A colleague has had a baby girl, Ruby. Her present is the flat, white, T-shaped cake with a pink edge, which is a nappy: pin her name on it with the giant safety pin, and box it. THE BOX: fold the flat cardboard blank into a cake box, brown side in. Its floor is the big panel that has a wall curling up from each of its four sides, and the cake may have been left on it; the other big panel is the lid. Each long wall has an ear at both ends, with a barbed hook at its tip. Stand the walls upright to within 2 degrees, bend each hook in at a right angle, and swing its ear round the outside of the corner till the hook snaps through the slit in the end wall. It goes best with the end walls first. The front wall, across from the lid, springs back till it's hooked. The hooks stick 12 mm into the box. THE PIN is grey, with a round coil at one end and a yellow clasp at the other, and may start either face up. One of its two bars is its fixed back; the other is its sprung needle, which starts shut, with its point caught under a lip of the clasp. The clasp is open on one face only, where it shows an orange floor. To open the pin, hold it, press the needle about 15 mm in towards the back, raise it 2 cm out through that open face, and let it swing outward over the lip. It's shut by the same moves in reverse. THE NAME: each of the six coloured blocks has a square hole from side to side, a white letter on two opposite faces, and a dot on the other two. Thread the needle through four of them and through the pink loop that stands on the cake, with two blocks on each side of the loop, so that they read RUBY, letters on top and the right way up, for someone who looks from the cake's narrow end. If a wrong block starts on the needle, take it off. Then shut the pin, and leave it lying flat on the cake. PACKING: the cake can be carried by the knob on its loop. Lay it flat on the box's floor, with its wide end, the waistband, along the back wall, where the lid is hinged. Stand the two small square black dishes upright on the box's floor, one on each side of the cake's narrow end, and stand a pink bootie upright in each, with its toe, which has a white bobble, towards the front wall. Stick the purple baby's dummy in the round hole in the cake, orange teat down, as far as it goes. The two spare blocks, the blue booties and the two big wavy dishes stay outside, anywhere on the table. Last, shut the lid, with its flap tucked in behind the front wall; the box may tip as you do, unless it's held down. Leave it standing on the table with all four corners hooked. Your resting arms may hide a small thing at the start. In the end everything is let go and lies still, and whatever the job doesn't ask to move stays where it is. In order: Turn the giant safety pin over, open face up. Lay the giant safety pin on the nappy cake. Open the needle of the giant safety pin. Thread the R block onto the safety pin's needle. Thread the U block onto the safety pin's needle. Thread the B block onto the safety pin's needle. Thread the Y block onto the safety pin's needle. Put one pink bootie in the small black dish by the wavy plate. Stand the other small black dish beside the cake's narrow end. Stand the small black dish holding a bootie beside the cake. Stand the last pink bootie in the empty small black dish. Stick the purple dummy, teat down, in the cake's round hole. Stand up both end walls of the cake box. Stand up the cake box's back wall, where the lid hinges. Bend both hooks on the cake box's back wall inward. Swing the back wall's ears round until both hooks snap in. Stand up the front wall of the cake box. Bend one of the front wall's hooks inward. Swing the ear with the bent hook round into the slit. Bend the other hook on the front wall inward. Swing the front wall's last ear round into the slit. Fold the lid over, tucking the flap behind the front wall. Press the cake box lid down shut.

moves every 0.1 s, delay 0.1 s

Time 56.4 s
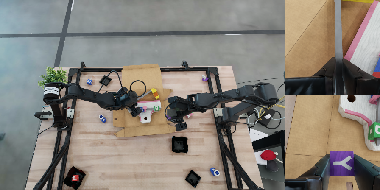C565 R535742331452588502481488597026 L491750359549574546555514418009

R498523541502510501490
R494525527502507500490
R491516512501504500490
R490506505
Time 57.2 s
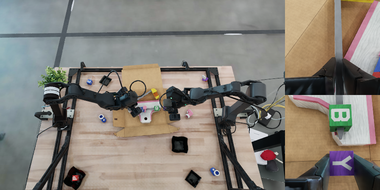C565 R532752346452587510493485599026 L491750359549574546555514418009

hold
R497500500
R495501500500500501490
R491501500
R489500499
R487499499
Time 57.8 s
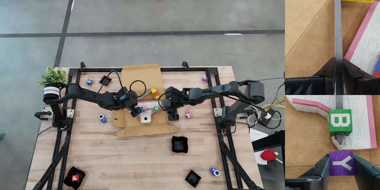C565 R530752346452587510493485599026 L491750359549574546555514418009

R487498500
R487499500
R488499499
R487499499
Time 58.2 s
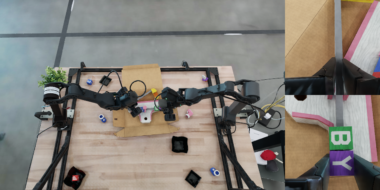C565 R525752346451587510493485599026 L491750359549574546555514418009

R486499499
R482500499
R479499499
R480499498
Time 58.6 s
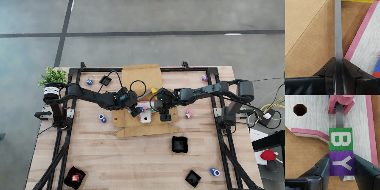C565 R519752345452587510493485599026 L491750359549574546555514418009

R483499499
R490499500
R497500500
hold
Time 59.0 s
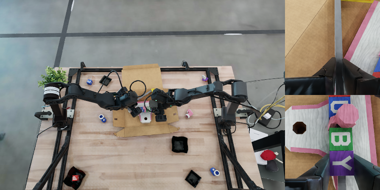C565 R513752345452587510493485599026 L491750359549574546555514418009

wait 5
R500499501497499500490 L501502498497504500492
R501499501495497498490 L503504496495509500492
R500497501494498496490 L504506495493512501492
R500496500494499494490 L504507495493513501492
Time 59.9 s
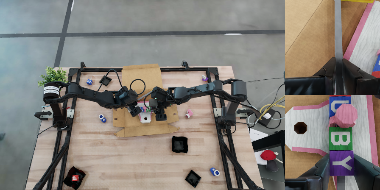C565 R513752345453588505491490599026 L491751358552576539550510414009

R499494501494501492490 L504506495493512500492
R499493501494501490490 L503507495493511500492
R499493501496500491490 L503505495496510501492
R499493501498500494490 L502502496498509501492
